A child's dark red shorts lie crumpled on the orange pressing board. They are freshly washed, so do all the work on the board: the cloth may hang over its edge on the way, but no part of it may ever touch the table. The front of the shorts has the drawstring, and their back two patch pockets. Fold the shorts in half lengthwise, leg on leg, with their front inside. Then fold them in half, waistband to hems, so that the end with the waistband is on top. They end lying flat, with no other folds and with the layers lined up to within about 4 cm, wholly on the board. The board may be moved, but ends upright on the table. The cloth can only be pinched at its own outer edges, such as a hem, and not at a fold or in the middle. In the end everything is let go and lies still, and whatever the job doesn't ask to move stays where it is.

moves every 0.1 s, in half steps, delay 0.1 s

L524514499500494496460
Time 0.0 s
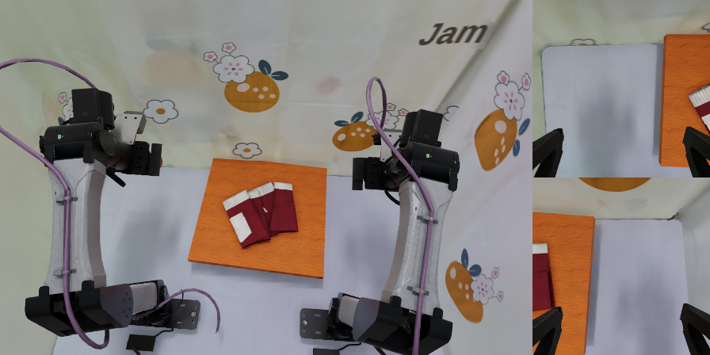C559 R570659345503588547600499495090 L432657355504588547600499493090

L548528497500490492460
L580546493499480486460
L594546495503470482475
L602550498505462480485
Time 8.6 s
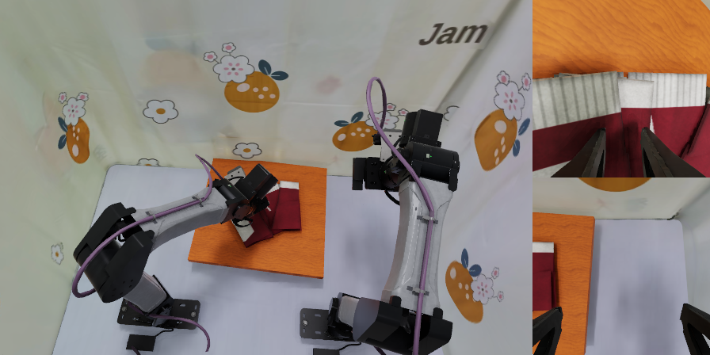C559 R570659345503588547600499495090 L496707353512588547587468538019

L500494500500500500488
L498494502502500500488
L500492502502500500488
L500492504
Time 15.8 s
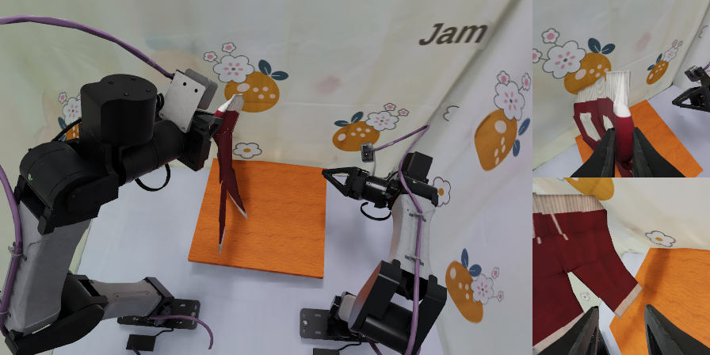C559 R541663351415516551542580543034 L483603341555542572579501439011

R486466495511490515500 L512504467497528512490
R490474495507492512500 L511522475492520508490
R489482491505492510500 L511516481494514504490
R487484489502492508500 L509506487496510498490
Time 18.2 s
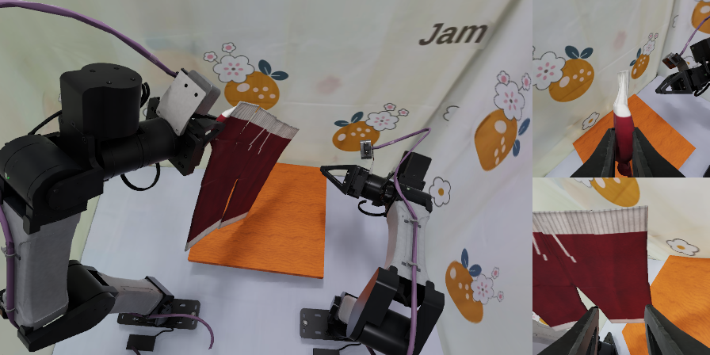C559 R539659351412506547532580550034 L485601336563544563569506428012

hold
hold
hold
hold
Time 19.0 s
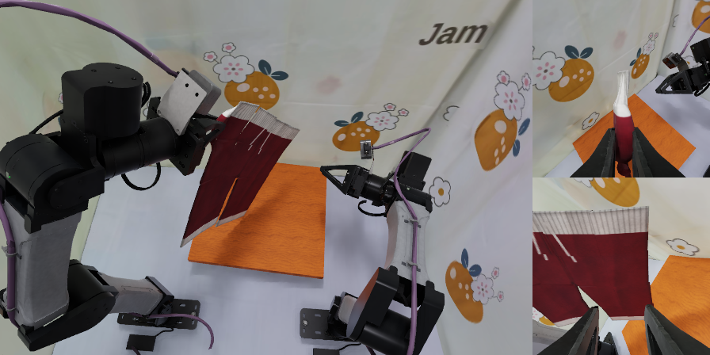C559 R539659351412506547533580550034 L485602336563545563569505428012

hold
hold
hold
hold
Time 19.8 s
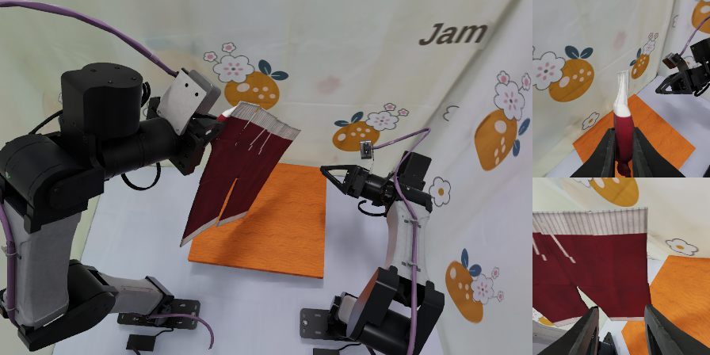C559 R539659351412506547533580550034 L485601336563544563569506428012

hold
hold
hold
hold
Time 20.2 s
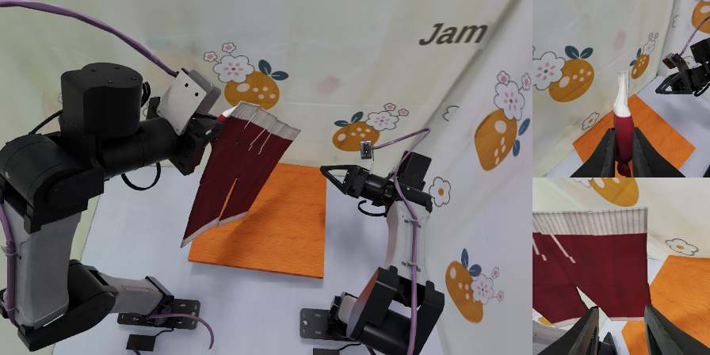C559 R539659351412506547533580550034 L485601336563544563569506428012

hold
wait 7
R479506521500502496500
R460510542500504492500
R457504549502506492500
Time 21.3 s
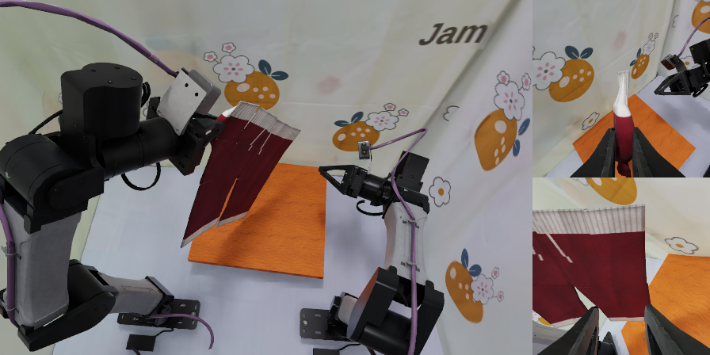C559 R536661351412508546532581548034 L485601336563544563569506428012

R464486564507512490500
R468482568511514489500
R468492566507514490500
R481496555506514494500
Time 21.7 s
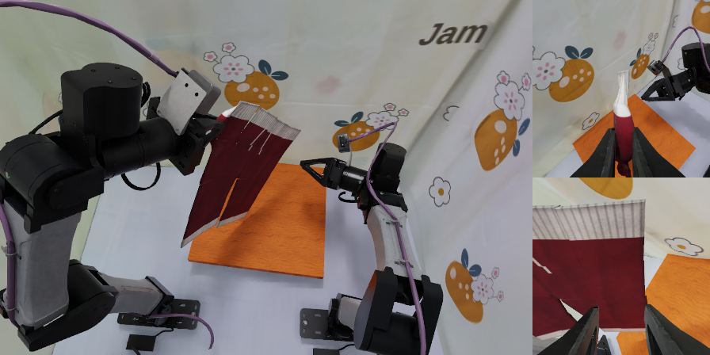C559 R527663358412512546536580548034 L485601336563544563569506428011

R489490549506514496500
R493482544508510496500
R488482541510508495500
R492478535510506497500
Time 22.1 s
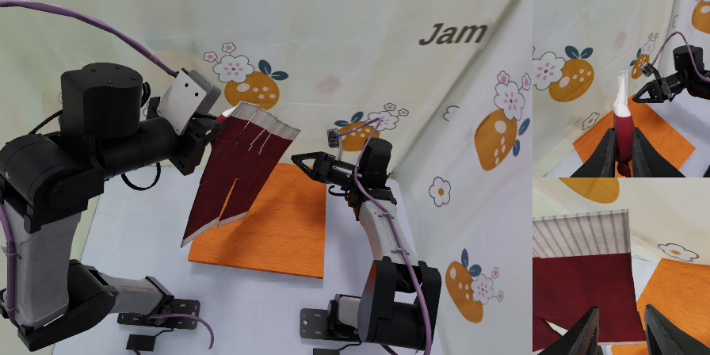C559 R524666363414515548539580545034 L485601336563544563569506428012

R494474530512506497500
R496470530512506499500
R494470530512504499500
R494470530510504499500
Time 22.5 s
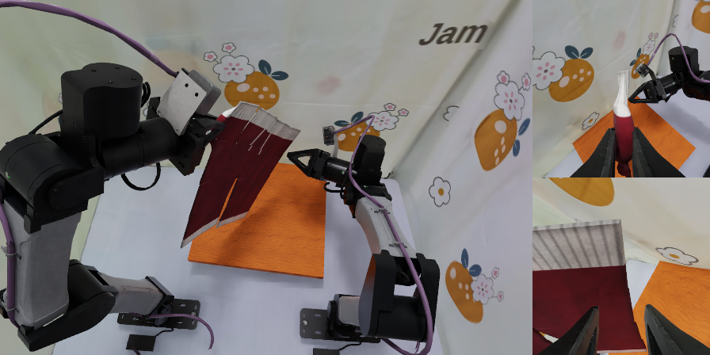C559 R522666366414516549540580545034 L485601336563544563569505428012

R494470530510504499500
R497470526512504497500
R499472522512504499500
R503472518512504499500
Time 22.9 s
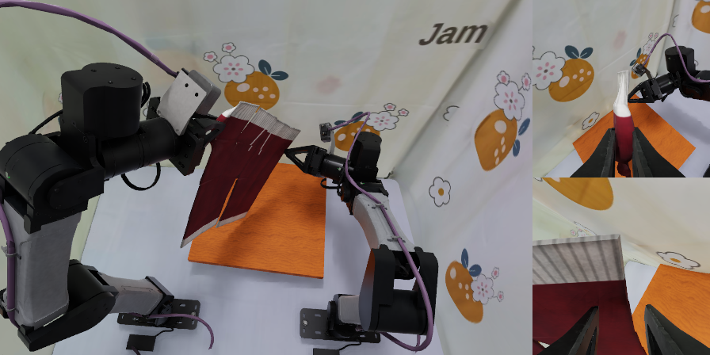C559 R520666368414516549540580545034 L485601336563544563569505428011

R503474516510504499500
R503474514510504499500
R503476514510502499500
R503478512508502500500
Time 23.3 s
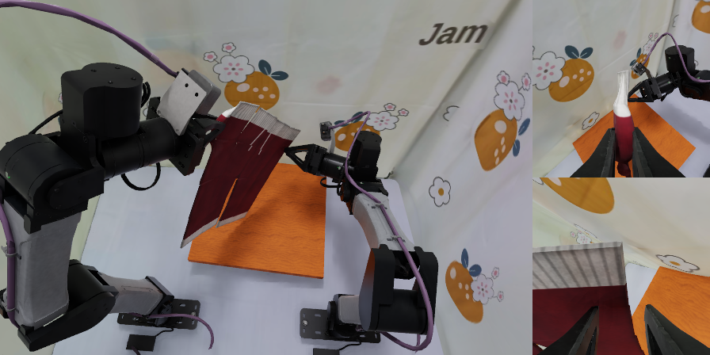C559 R520665369415516550541579545034 L485601336563544563569505428011

R502484508506502500500
R502492504
hold
hold
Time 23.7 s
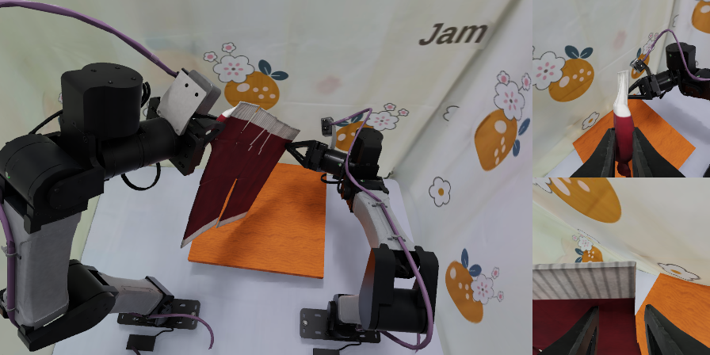C559 R520663370415514551542578547034 L485601336563544563569505428011

hold
R500500500500500500466
R500500500500500500466
R500500498500500500487
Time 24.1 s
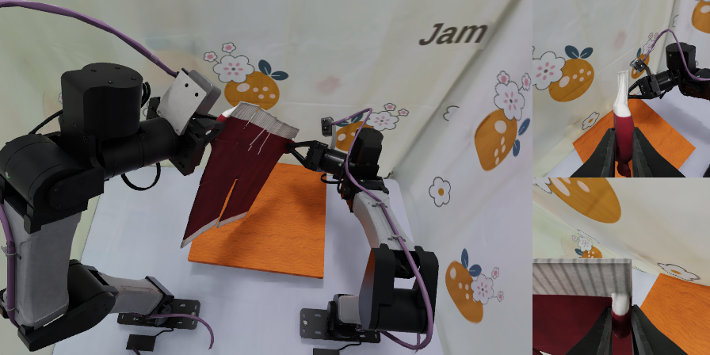C559 R520663370415514551542578547012 L485601336563544563569505428011

R500500498500500500489
R500500498500500500489
R500500500500500500489
hold
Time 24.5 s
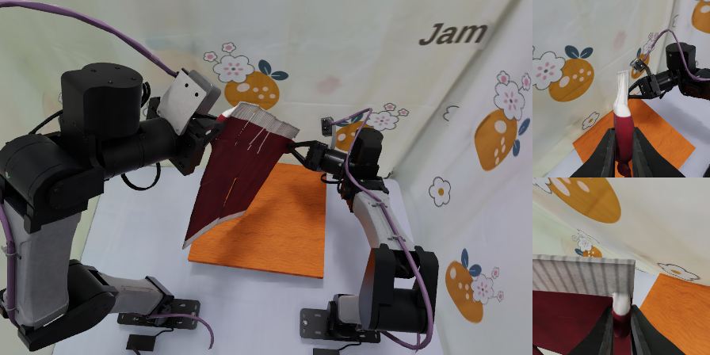C559 R520663370415514551542578547011 L485601336563544563569505428012

hold
hold
hold
hold
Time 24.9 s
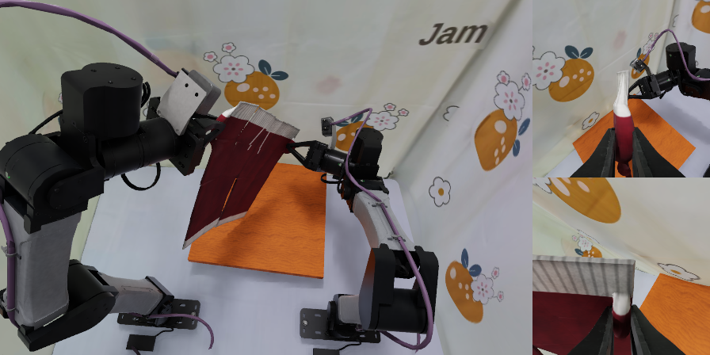C559 R520663370415514551542578547011 L485601336563544563569505428012

hold
R508488500509492489490 L499516476501504484490
R514478499519486479490 L499530452502508468490
R520468499528480468490 L498536428507514450490
R522476493530476464490 L503506420518518433490
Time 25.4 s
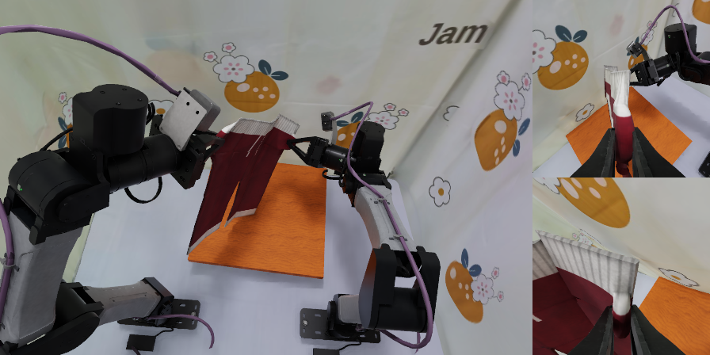C559 R521658371415515550545571554011 L483611333565546561568501427012

R519488485528474462490 L518496423524524425490
R515492481526474462490 L528500430524530423490
R509488475528472462490 L536508436526536426490
R504480472530470464490 L539512438530538430490
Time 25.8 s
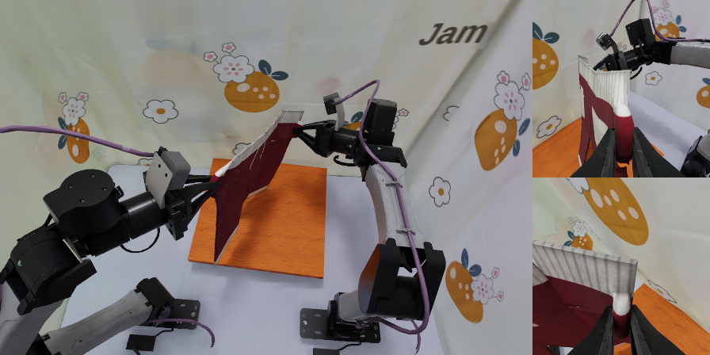C559 R524651373414522547551552569011 L482619319579522557560488421011

R498474468534468466490 L538508432536540434490
R496472468536468468490 L534506430542540435490
R492468464540466470490 L530508436549538439490
R488464463542464472490 L529512440553534445490
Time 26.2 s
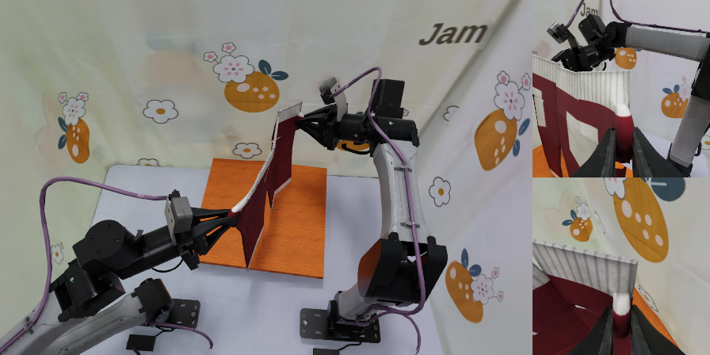C559 R524640372413529540547521586011 L491633309593490536535486407011

R482458457545464473490 L529512440559534453490
R477456453545464475490 L527512438566532456490
R469454444547462479490 L523512443572528464490
R465454440547460481490 L523518447575524472490
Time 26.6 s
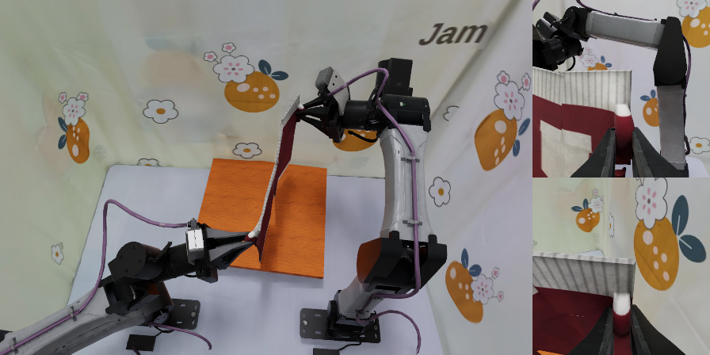C559 R522629369412531536534487593011 L499644303594469516518502402011

R462458432547462485490 L519520451579520479490
R460456428547462489490 L513520455581518483490
R461458418548462493490 L508520461583514487490
R461444408554462497490 L504522462586512491490
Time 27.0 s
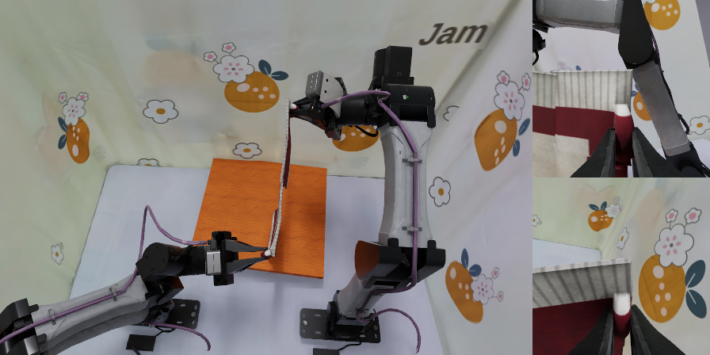C559 R517620362410532530515458589011 L506653300594466496507531405011

R462440396556462501490 L500524466584506495490
R462436390558462505490 L500530470580502501490
R466438388554464507490 L501536480572494504490
R468448392551464509490 L506544492567488508490
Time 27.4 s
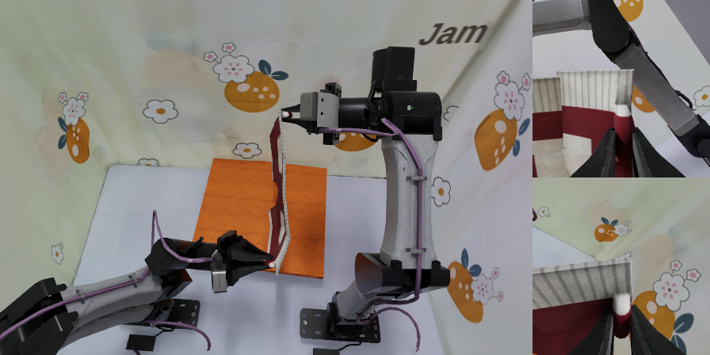C559 R512611350407527525500432573011 L508657296594471481504563423011

R478472427531472508490 L506538498545490509490
R486490459515480509490 L504530502527492509490
R493504482500488508490 L504522502512496507490
R493508490494490506490 L504516504504498506490
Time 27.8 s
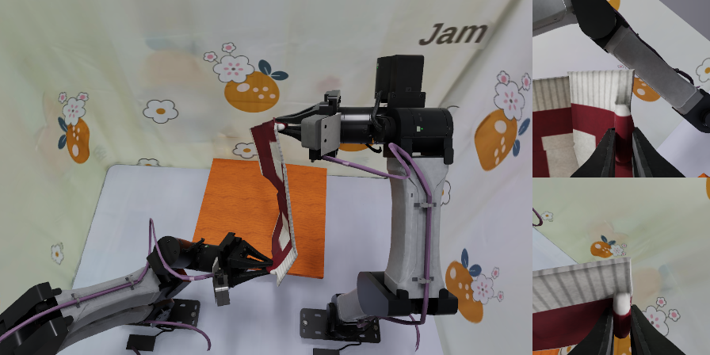C559 R509605340405522520493418557011 L508660295595476479507579440011

R495502486494492506490 L502512502
R495498484494492506490 L502510502
R495500486494494506490 L502508502
R497502488494496504490 L500506502
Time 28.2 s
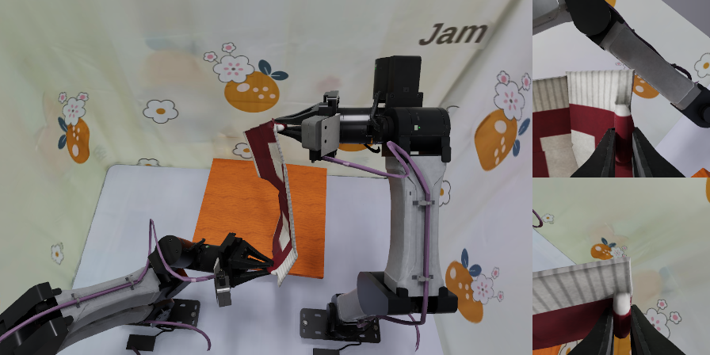C559 R509606340404520518493418557011 L508661295595478479506581441011

R498502492494498502490
R500498494
R500498496
hold
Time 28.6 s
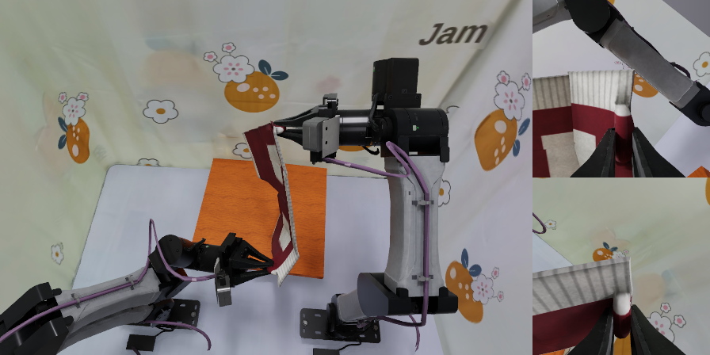C559 R508606339403519516494419559011 L508662296596479480505581441011

hold
hold
hold
hold
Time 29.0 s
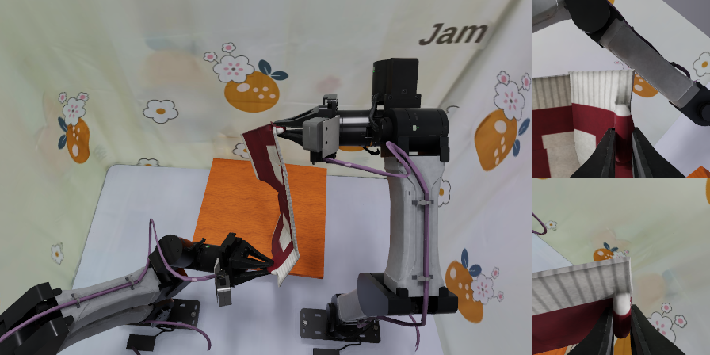C559 R508606339403519516494420559011 L508662296596479480505580441011

hold
hold
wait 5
L500500498500500500523
L500500500500500500523
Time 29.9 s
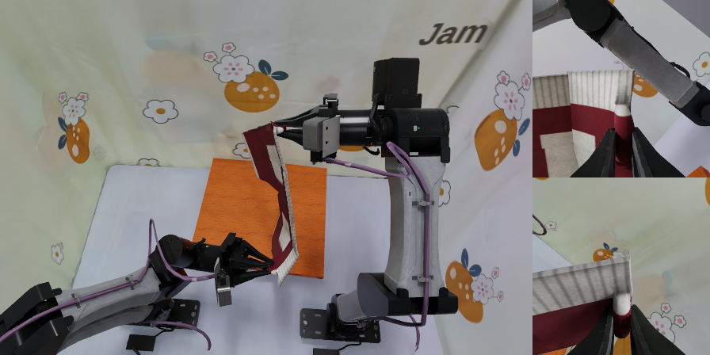C559 R508606339403519516494420559011 L508662296596479480505580441013

L500500500500500500518
hold
hold
hold
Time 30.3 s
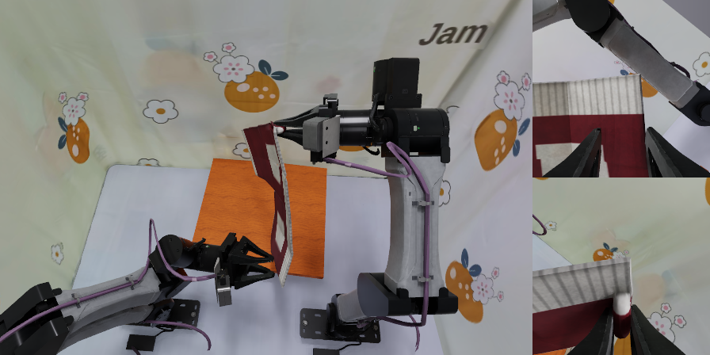C559 R508606339403519516494420559011 L508662296596479480505580441033

R502500504500502500490 L481486511498500500500
R504500508498506500490 L463470524494500500500
R507498510496508500490 L467460522476500499500
R509500514496510500490 L484458507458504498500
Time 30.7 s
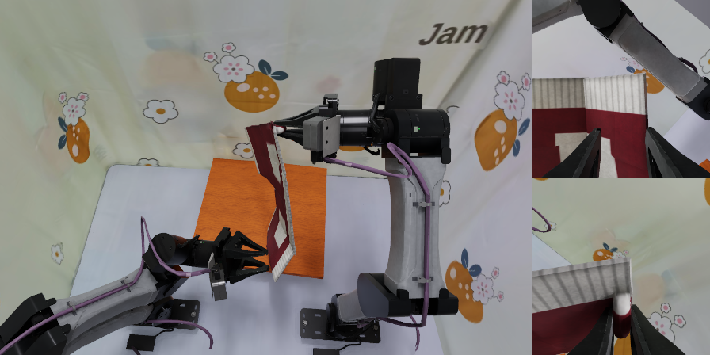C559 R508605338403519517495420560011 L505659300596477484509580440033

R509504520494510500490 L502458496442506499500
R509508524494510498490 L506454504434502498500
R509508526494510498490 L507454514428496498500
R511508525494510498490 L507458522426492498500
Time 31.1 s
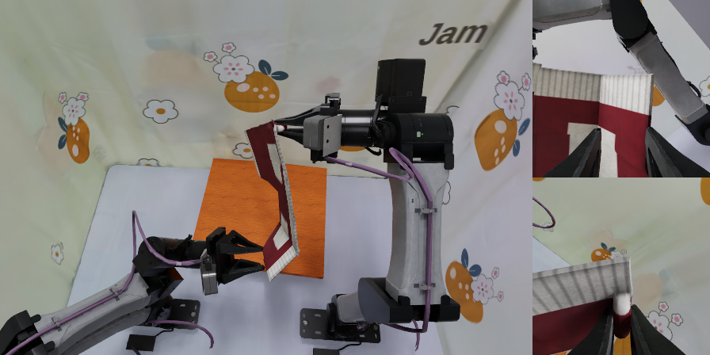C559 R509604338404519519496421561011 L503653298595472486507564423033

R511508525494512498490 L505460522424490496500
R514506527496512498490 L503464526424490496500
R513506525496512498490 L498468528424490496500
R515506525496512496490 L492468529426490494500
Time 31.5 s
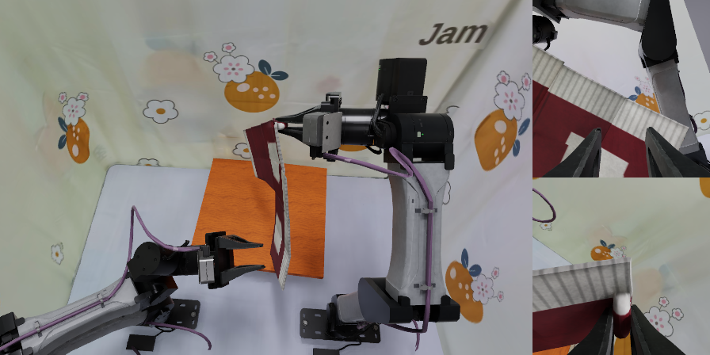C559 R509604339404519521498422563011 L503647297594466496508534406033

R515504523496512496490 L486472527426490494500
R515504523496510498490 L483472525425490492500
R513506525494510498490 L479476525427490492500
R514510529492512498490 L475480525427490492500
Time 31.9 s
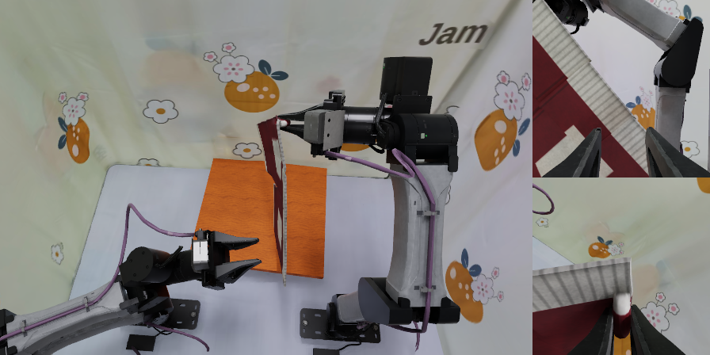C559 R510603340405520524499422563011 L501643298593463509510499400033

R514508529492512498490 L470484528429490490500
R516508531494512498490 L466486528429490490500
R518504531494514498490 L462490528429490488500
R518504533494514498490 L459492526429492488500
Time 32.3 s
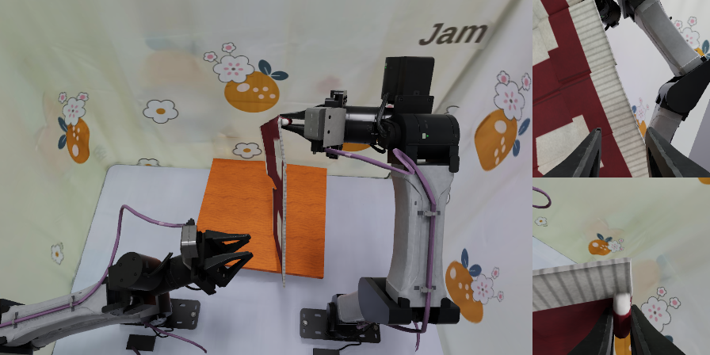C559 R511603341406521526501424565011 L497641300591463521510469405033

R516504531496512498490 L469496524449492491500
R514506529498510498490 L481498521470492496500
R512508529498508498490 L491500517486492501500
R510508527498506498490 L492496508494496500500
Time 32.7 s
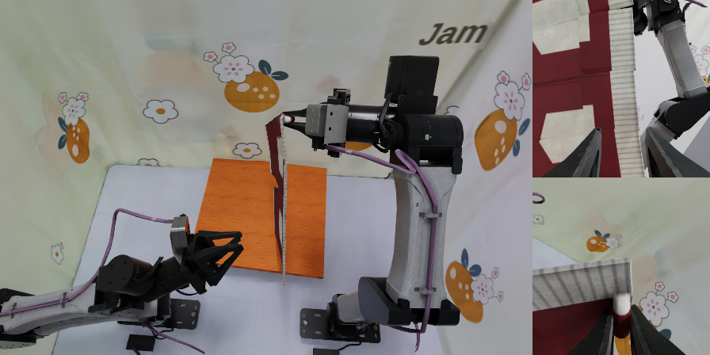C559 R512603341407522529503426567011 L493641302588467533509443418033

R509508526500506498490 L492490504
R509508526 L492486500
R507508522 L492484500
R505508516 L494488498
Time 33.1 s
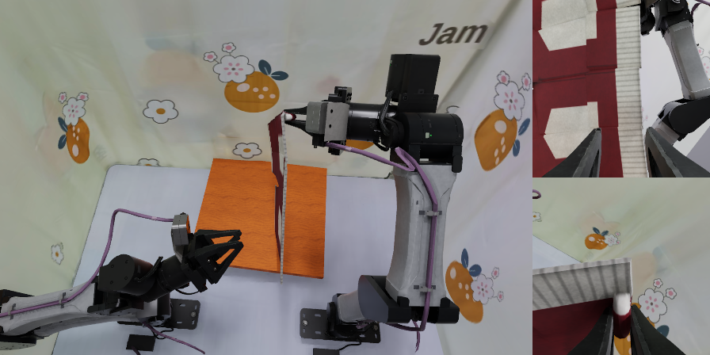C559 R513603343407522531504426567011 L493641303588468535511441420033

R503506510 L498494498
R500504504
R500504502
hold
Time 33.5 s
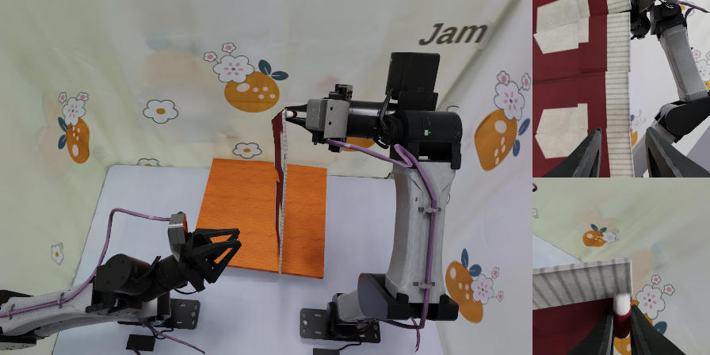C559 R513603345408522532505425566011 L492640303588467535510441420033

hold
hold
hold
hold
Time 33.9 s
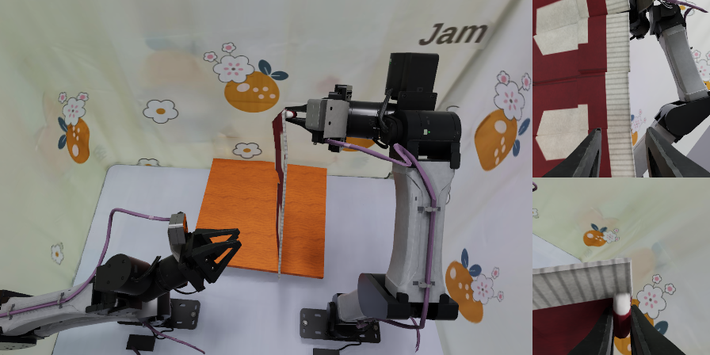C559 R513604345408523532505426567011 L492640303588467535510441420033

hold
hold
hold
hold
hold
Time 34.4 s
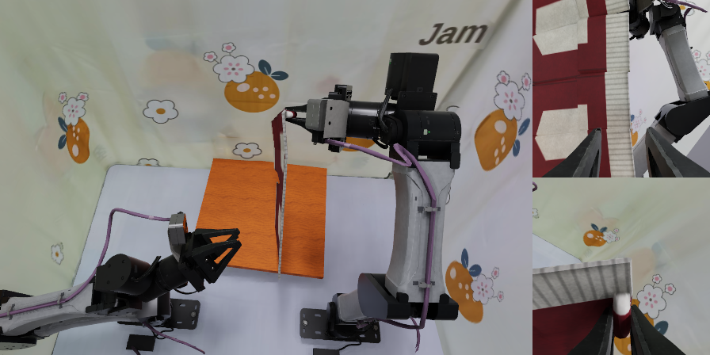C559 R513604345408523532505426567011 L492640303588467535511441420033

hold
hold
hold
hold
hold
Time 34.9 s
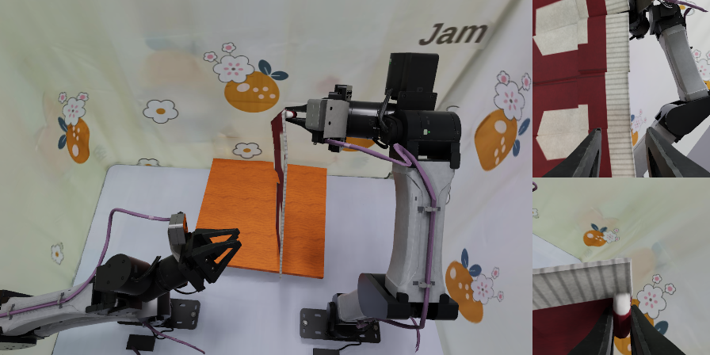C559 R513604345408523532505426567011 L492640303588467535511442420033

hold
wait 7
L530504496496502494500
L554508495493504490500
L568514494491506488500
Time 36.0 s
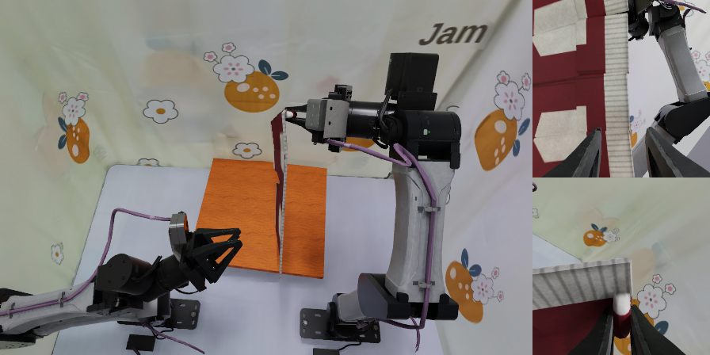C559 R513604345408523532505426567011 L493640303587467535510441420033

L544512501493500488500
L524490503495498480500
L512476503495498476500
L518482501495500480500
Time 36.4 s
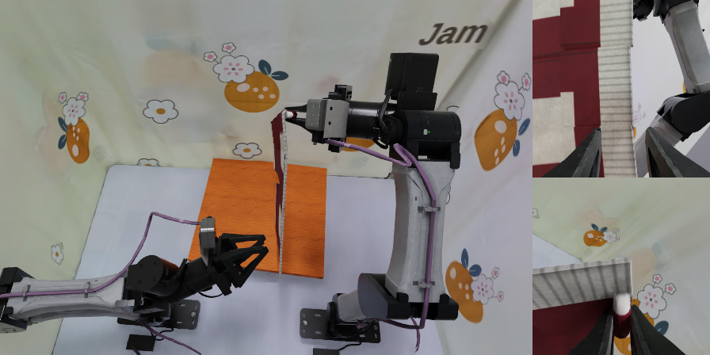C559 R513604345408523532505426567011 L505643301589468533508440420033

L518496503493500488500
L512498501495500490500
L506494502495500490500
L508496502496500492500
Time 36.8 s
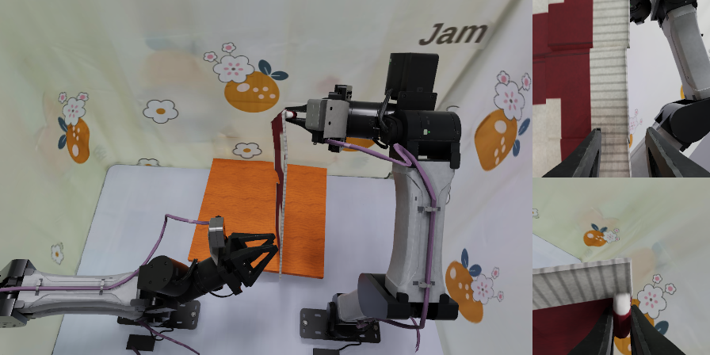C559 R513604345408523532505426567011 L509642302588465533506439421033

L510498501496500494500
L510498501496500494500
L506492502496500492500
L498490502496500492500
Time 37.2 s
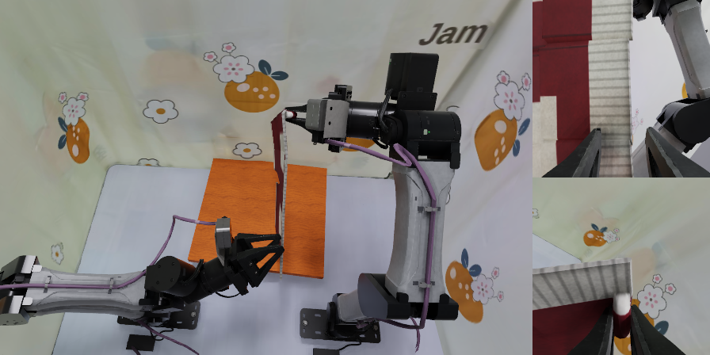C559 R513604345408523532505426567011 L512643302588465533506439421033

L494486500496500492500
L494488500496500492500
L492488500496500492500
L492488502496500492500
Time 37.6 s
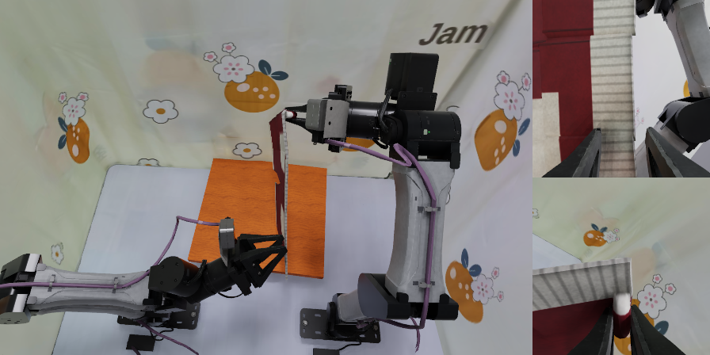C559 R513604345408523532505426567011 L513644302588465533506439421033

L494492502496500494500
L496494500
hold
hold
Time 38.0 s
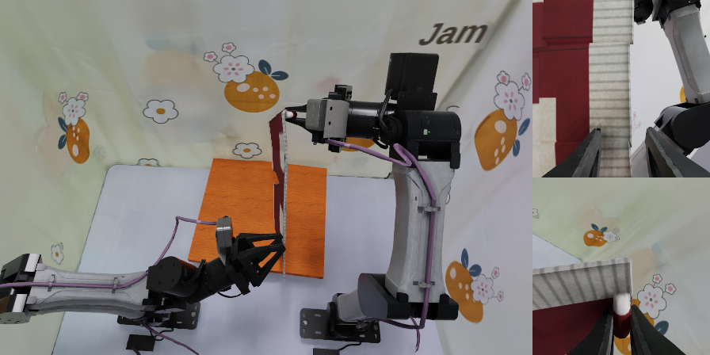C559 R513604345408523532505426567011 L512643302587464534504437422033

hold
hold
hold
hold
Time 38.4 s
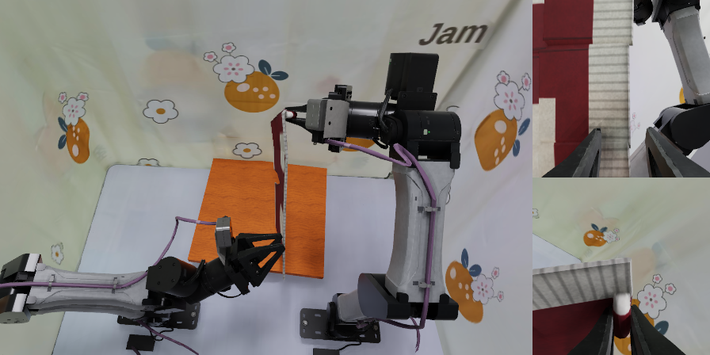C559 R513604345408523532505426567011 L512642302587463534504437422033

hold
hold
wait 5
L500502500500500502467
L500502500500500502467
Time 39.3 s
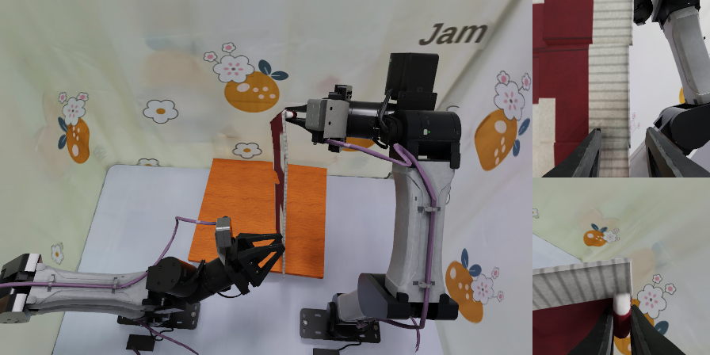C559 R513604345408523532505426567011 L512642302587463534504437422022

L500502500500500502487
L502504500500500502489
L502504500500500502489
L502504500500500502489
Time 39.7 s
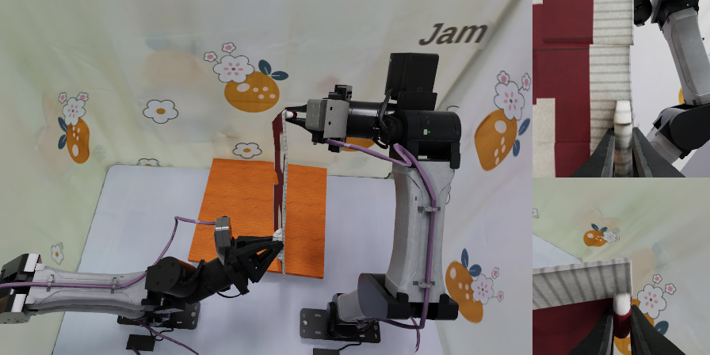C559 R513604345408523532505426567011 L511642302587463534503437422011

hold
hold
hold
hold
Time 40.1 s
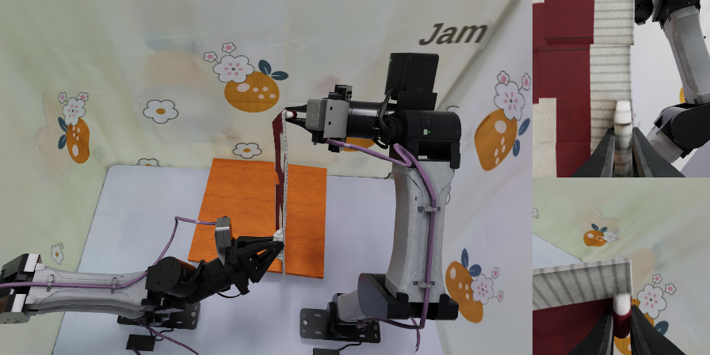C559 R513604345408523532505426567011 L512643302587464534504437422011

hold
hold
hold
hold
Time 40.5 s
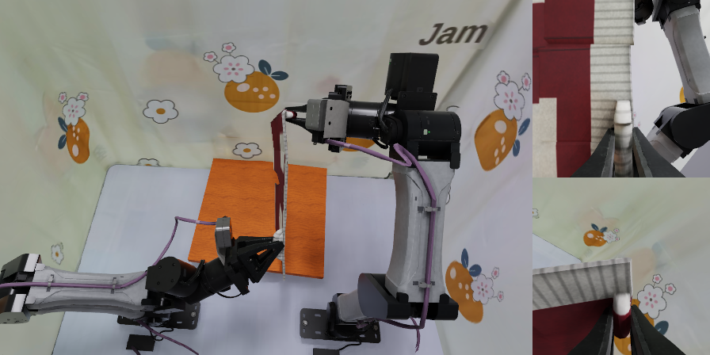C559 R513604345408523532505426567011 L512643302587464534504437422011

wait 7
R505518522484508501490 L488492507486504501490
R512536543470518504490 L477484513470508500490
R522558563454526505490 L463476522452512499490
R531572578446532503490 L460478528440518501490
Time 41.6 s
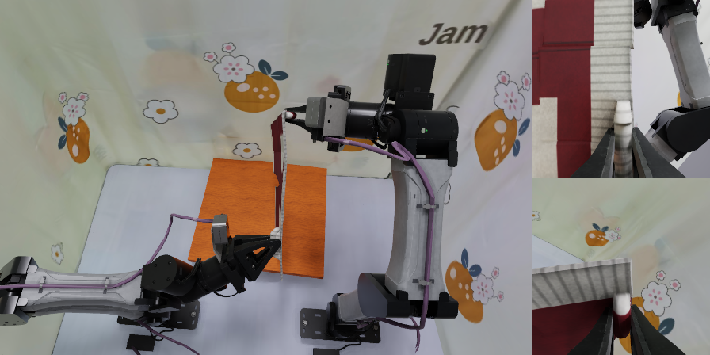C559 R514607347408524532507432573011 L509640303587465535502432427011

R538576576444536503490 L460492536435520512490
R542584574442538505490 L462502540429524520490
R545588560443538511490 L464514544430522534490
R547584549447538513490 L466520542428522544490
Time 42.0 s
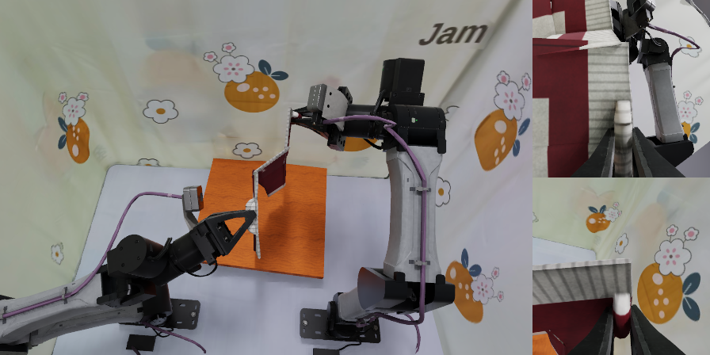C559 R518617355412530536519452586011 L499630310586469541497417445011

R548578533453540517490 L471524546429522546490
R545562517461542518490 L479532549427522546490
R529550490465548520490 L479542557428516538490
R517540475469552520490 L475542558434512530490
